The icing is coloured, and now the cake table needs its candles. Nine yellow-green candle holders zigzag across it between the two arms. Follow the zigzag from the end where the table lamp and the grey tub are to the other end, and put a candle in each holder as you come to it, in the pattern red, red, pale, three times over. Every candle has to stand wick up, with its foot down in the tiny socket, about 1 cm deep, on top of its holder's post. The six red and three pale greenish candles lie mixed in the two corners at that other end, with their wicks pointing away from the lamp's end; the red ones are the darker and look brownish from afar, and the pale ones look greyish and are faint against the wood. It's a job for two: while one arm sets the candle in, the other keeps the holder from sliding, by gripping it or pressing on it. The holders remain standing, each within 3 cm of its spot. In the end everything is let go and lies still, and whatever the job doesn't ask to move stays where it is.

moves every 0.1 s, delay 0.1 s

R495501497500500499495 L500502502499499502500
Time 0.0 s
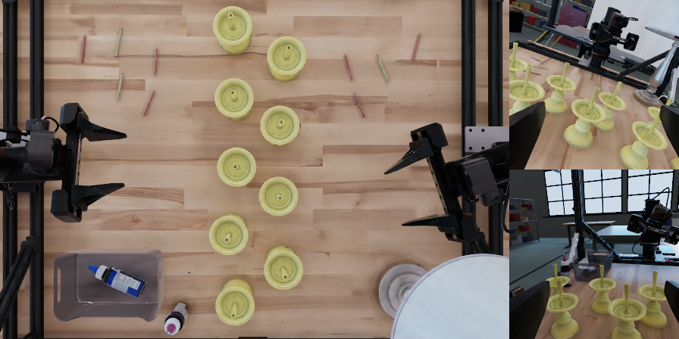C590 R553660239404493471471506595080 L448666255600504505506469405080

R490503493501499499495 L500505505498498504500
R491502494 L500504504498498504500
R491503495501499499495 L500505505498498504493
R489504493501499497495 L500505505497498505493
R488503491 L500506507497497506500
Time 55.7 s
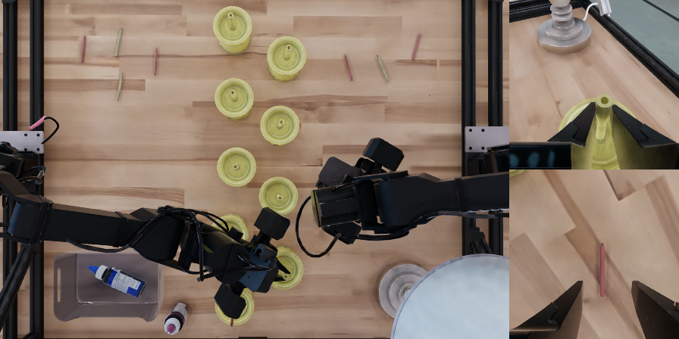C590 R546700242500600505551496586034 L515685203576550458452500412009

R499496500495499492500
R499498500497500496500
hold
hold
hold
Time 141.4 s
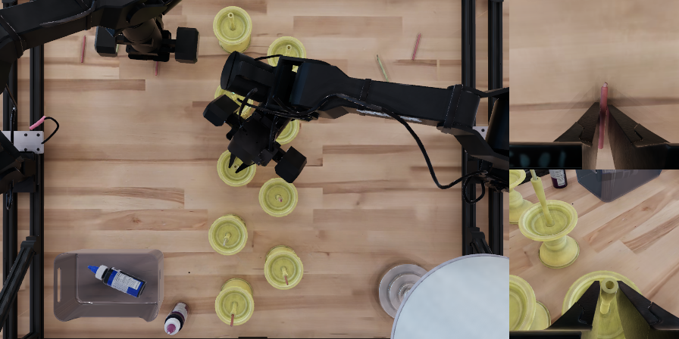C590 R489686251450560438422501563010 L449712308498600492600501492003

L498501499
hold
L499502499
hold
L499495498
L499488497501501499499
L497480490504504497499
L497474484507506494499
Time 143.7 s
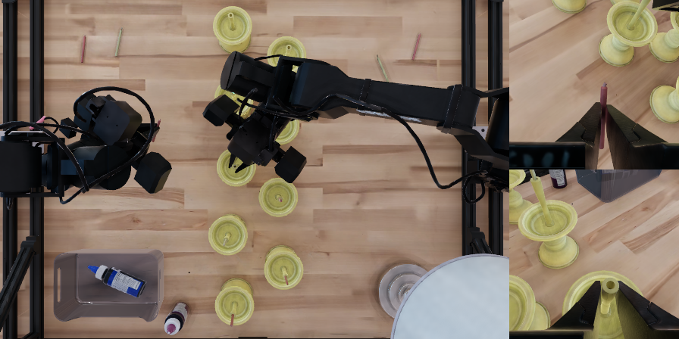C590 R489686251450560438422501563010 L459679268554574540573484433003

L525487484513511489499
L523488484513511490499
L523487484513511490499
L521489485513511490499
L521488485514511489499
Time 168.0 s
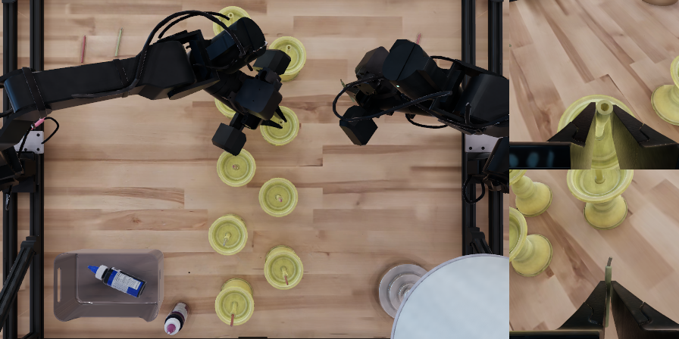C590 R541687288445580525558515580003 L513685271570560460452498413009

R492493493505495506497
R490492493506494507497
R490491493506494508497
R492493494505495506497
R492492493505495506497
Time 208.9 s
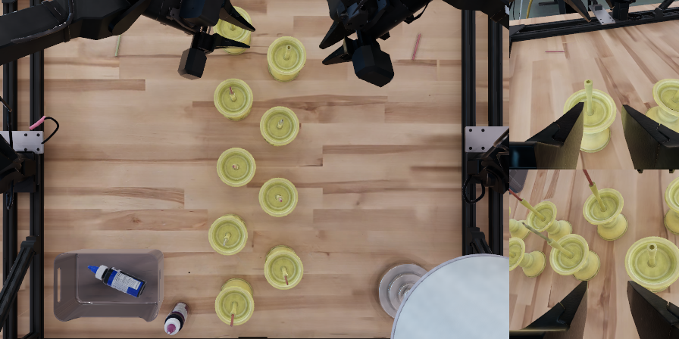C590 R528668297440574469493534594027 L499672305588542477473503404025

R514506505498507496500 L506502502501503502500
R514506504498507496500 L506502502501503502500
R509504503499505497500 L503501502
R509505503499505497500 L503501502500502501500
R510506504499506497500 L504501502500503502500
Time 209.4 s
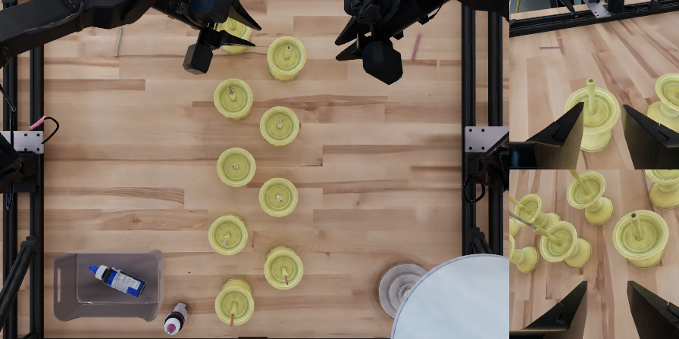C590 R534671299441576473505537593027 L502674306585545473469502405025

R513509505498507497500 L504501502501504502500
R513509505498507497500 L504501502501503502500
R513508504499506497500 L504501502501503502500
R510506504499505497500 L503501502
R510506504499506497505 L503501502501503501505
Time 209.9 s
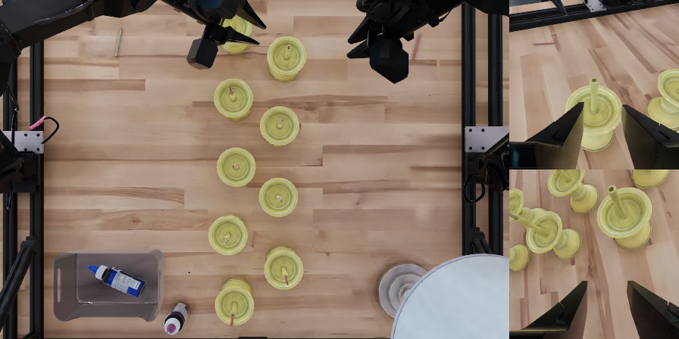C590 R540674302443579477517538591027 L503675307582548469464502407025

R512507504498507496505 L504501502500503501505
R513508504498507496500 L504501502500503502500
R512508504498507496500 L504501501501504502500
R513508504498507496500 L503500502501504502500
R508505503499505498500 L502500501
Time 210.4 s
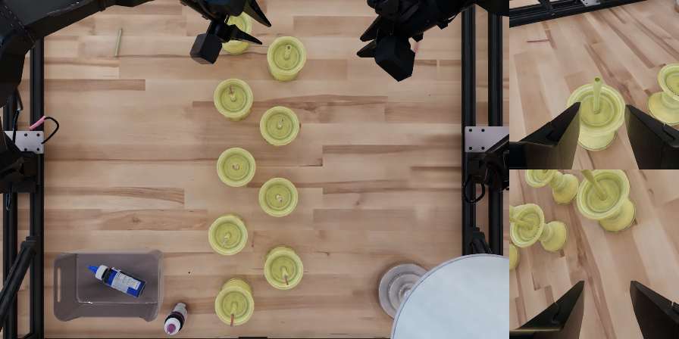C590 R545678303445582481529540587031 L505676308578551465459501409030

R508505504499505498500 L502500501500502501500
R511507504499506497500 L502500501500503502500
R513508504498508496500 L502500502501503503500
R513508504498508496500 L503501501501504502500
R511507504498507496500 L503501501501503502500
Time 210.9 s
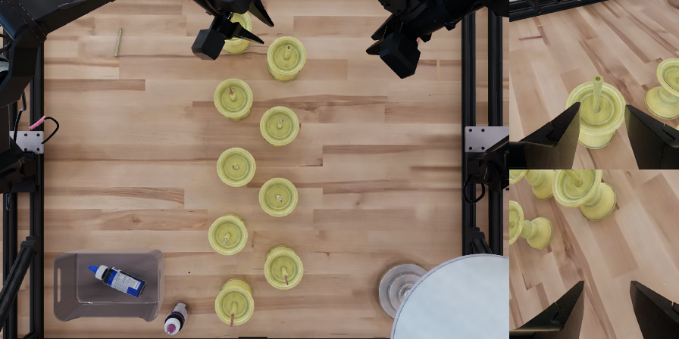C590 R551681305448584485541540582031 L506677309575554461454499411030

R511507504498507496500 L502501501501503502500
R512508504498508496500 L502500501501503502500
R513509504498509495500 L502500502501503502500
R513508505498509495500 L502500501500504502500
R509505503499506497500 L501500500500503501500
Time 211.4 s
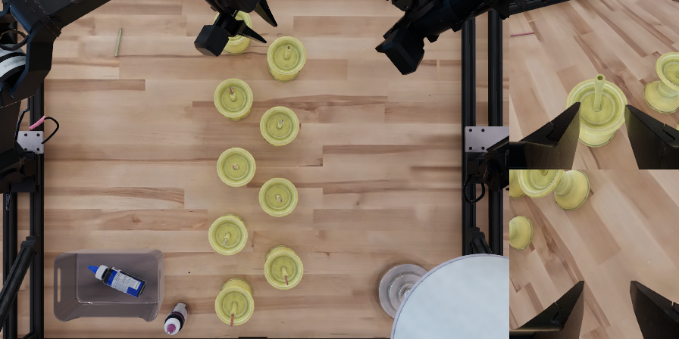C590 R557684307453587489554539574031 L507677309570557457449498414030

R509505503498506497500 L501500500500502501500
R511507504498508496500
R513508504498510495500 L501499501501502501500
R512508504498510495500
R512508504497509495500
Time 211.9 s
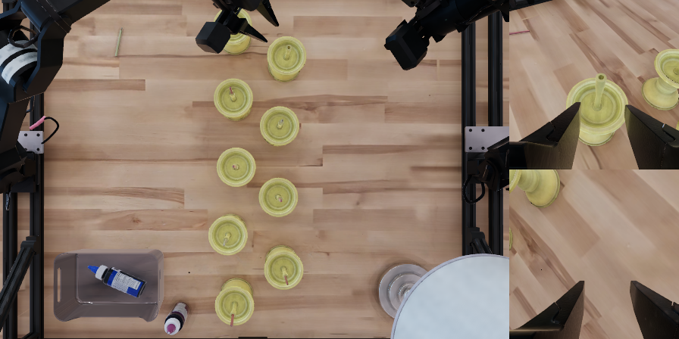C590 R562688309458590492567537565031 L507678309567559455446497416030

R512507505497510495500
R513508505497511494500
R510507503498508495500
R510507503498509495500
R512507503497510495500
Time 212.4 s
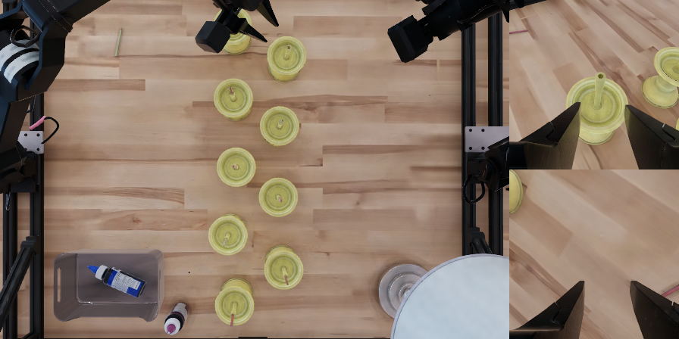C590 R568691311465593495579533552031 L507678309567559455446498416030

R513508504497512494500
R513508504497513493500
R512508503497513493500
R511507503497512494500
R507505502497507496500
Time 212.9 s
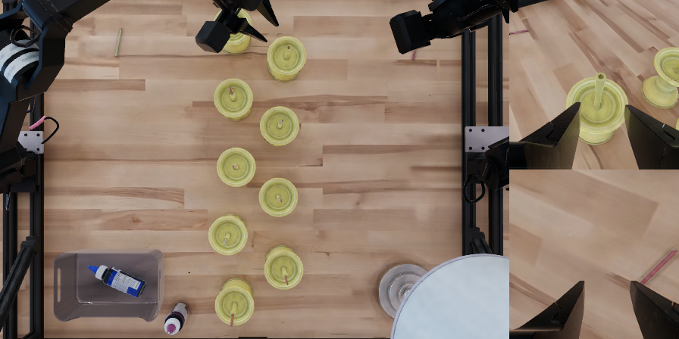C590 R573694312474596497591526532031 L507678309567559455446498416030

R506503502498507496500
R507504502498509496500
R508504503498510495500
R507505502498508495500
R506504502498508496500
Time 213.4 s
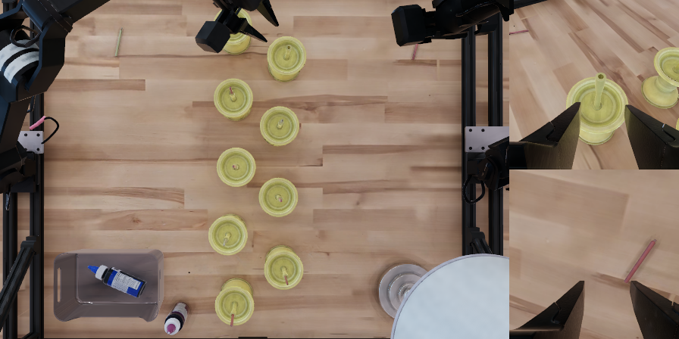C590 R577696313481598497596519518031 L507678309567559455446498416030

R505503502497509496500
R505503502497509495500
R505503502498508495500
R504502500499505497500
R504502501499506497500
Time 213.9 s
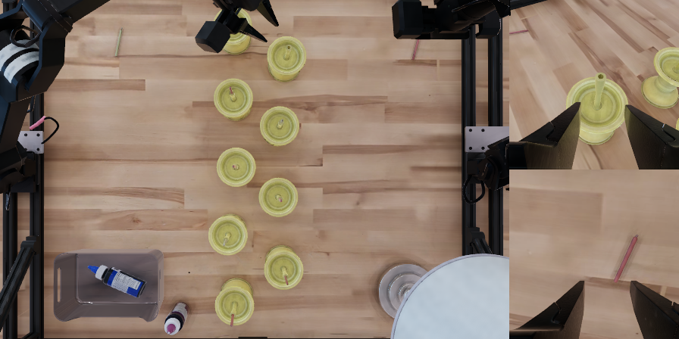C590 R579698314488599495599512504031 L507678309567559455446498416030

R504502501498508496500
R505503501497509495500
R504502502498509495500
R504502502498509495500
R504502501498509495500
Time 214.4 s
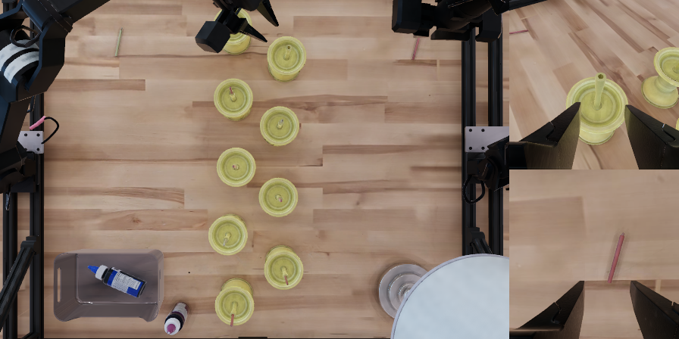C590 R581699314494600493599505491031 L507678309567559455446498416030

R505503501498509496500
R504503501498507497500
R503502501498507497500
R503501501498507496500
R502501500499504497500
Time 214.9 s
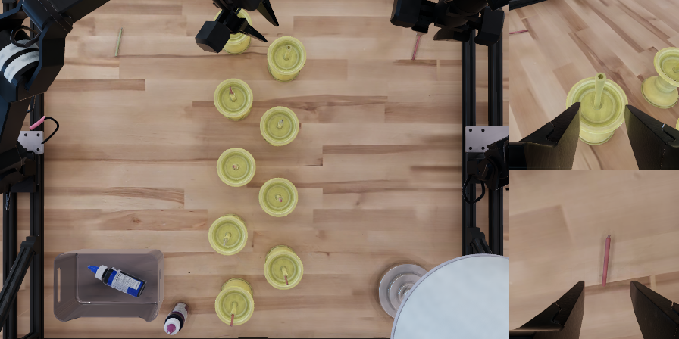C590 R583700315499600490597498477031 L507678309567559455446498416030

hold
hold
hold
hold
R501503500 L503502498
R501506500 L504503497
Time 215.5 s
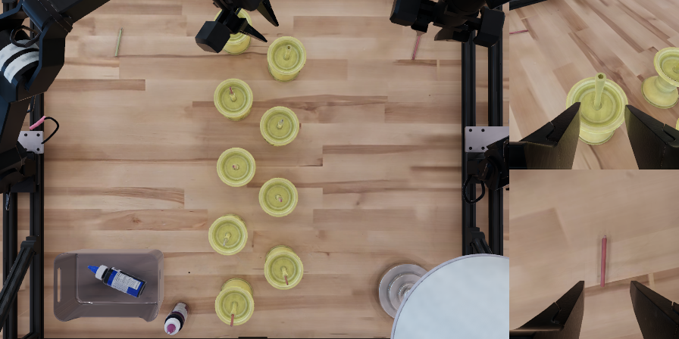C590 R583700315501599490597496474031 L507678309567559455446498416030

R501510500500500500494 L506504496500500500496
R500510500500501500494 L507505496
R500510500 L507505495
R500509500500500500494 L506506496
R500508500499500500494 L506505497
